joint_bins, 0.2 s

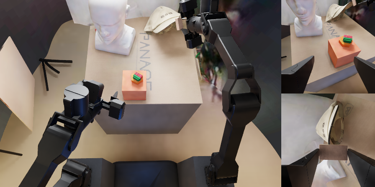R joints 5 124 111 -27 -14 77, 593 -156 178, 72 31 -62, -56 -27 -78, 46. L joints -21 46 40 -26 1 1, 271 142 197, 78 -32 -53, -38 -93 0, 68. Camera -8 24 785, 41 0 -91, -1 -100 -1

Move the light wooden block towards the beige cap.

128 128 129 128 128 128 1 128 128 128 128 128 128 206
